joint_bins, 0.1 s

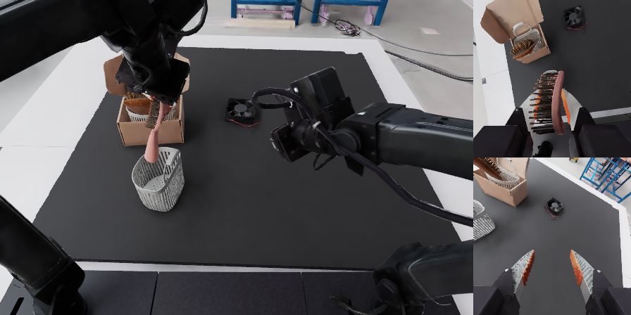R joints 42 66 43 -18 19 -4, 300 -121 203, 76 18 -62, 42 -87 26, 56. L joints -39 83 91 -73 -21 -18, 287 128 298, 52 4 -85, -24 -95 -19, 32. Camera -206 0 627, 71 -2 -70, -1 -100 2

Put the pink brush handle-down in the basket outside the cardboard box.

128 128 128 128 128 128 162 128 128 125 130 128 128 0
